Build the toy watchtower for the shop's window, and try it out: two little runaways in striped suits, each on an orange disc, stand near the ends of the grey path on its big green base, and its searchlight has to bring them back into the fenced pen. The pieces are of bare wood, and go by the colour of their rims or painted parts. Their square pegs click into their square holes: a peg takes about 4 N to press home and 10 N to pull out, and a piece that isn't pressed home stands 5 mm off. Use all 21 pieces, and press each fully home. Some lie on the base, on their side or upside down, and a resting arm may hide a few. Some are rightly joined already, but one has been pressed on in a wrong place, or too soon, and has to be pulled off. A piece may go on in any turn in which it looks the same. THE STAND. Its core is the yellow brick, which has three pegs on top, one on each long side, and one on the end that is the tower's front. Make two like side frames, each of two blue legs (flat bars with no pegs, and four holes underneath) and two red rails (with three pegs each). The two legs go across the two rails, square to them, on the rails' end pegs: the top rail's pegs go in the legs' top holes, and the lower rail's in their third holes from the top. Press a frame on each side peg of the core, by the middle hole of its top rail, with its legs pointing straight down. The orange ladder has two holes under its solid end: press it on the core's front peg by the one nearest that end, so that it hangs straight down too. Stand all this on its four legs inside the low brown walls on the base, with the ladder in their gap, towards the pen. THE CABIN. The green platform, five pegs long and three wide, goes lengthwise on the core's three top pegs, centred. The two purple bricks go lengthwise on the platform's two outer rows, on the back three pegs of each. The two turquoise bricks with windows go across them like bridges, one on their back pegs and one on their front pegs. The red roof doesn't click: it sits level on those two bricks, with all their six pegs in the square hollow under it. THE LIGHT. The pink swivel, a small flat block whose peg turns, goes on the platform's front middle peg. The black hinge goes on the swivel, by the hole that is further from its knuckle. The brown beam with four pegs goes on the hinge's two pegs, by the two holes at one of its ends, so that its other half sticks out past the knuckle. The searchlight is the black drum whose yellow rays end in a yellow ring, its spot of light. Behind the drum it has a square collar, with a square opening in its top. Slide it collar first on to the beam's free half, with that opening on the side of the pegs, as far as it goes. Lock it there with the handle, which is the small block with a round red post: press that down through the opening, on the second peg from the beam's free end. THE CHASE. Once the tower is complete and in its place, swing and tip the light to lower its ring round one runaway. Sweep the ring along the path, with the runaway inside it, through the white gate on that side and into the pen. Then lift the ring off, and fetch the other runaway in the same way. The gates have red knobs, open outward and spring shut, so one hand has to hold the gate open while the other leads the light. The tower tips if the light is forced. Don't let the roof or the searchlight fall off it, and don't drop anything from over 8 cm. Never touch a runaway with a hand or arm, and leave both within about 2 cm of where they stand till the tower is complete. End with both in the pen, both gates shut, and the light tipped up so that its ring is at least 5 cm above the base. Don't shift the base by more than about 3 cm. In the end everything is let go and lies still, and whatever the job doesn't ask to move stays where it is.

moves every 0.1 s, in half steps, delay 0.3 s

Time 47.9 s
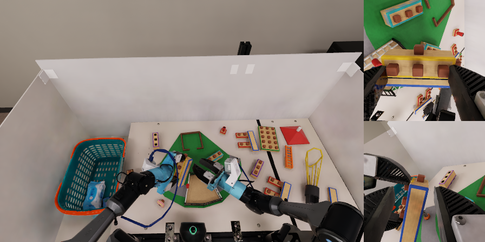C550 R512673339422504562554553565049 L495681338551569552530429564076

L506422554528478470490
L503424559533484478490
L503422559533486481490
L502424560535486482490
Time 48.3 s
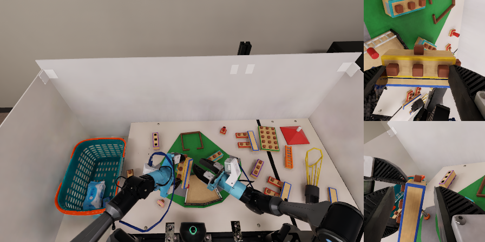C550 R512673339422504562554553565049 L496681336553566554517430569076

L501424559535486482490
L502428558532486482490
L501436550527488486490
L499448542524490489490
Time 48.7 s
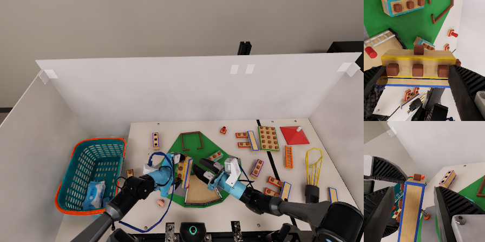C550 R512673339422504562554553565049 L496679337553564555515429568076

L500458533518492490490
L500470526514494492490
L498478518512496496490
L499486513507496497490
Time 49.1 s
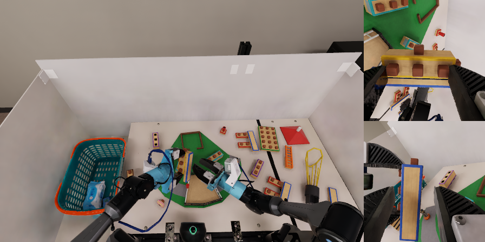C550 R512673339422504562554553565049 L497674341554558561510423563076

L499492506
hold
hold
hold
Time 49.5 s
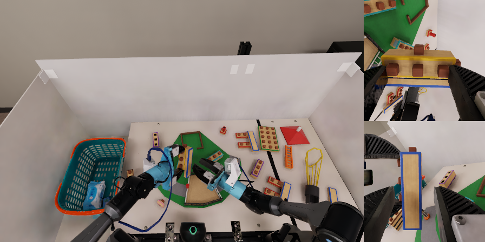C550 R512673339422504562554553565049 L497671343554553565507420559076

hold
R488490504
R474480507498502499500
R470486514
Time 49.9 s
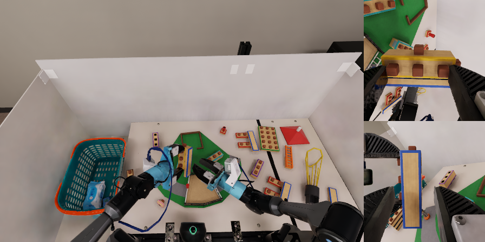C550 R512673339422504562554553565049 L496671343554553565506420559076

R475498517
R480506516
R483510513
R485510512
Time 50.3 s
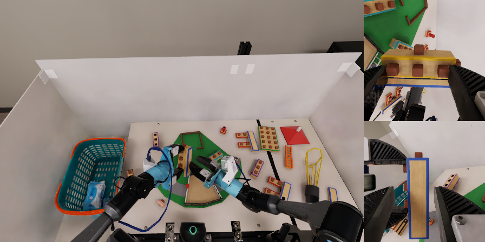C550 R508670341422503562554553565049 L496671343554553566506420559076

R485508512
R486508510
R489506507
R492506505
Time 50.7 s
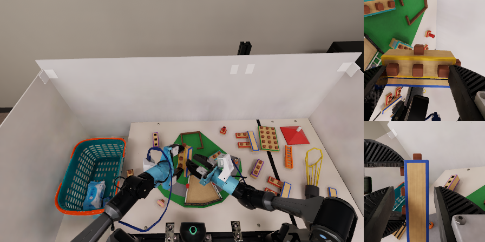C550 R506670343422503563554553565049 L496671344554553566506420559076

R495506504
R497506501
R498506499
R498506499
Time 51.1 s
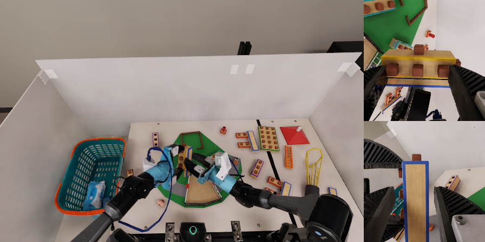C550 R504670345422503563555553565049 L496671344554553566506420559076

R500506500497500498460
R500504500497500498460
R500504500498500499464
R500500500498500499470
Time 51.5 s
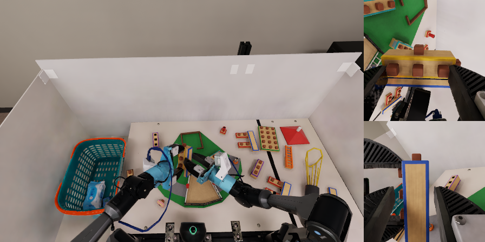C550 R504670345422504563555553565042 L496671344554553566506420559076

R499500497498500499470
R499502497498498499470
hold
hold
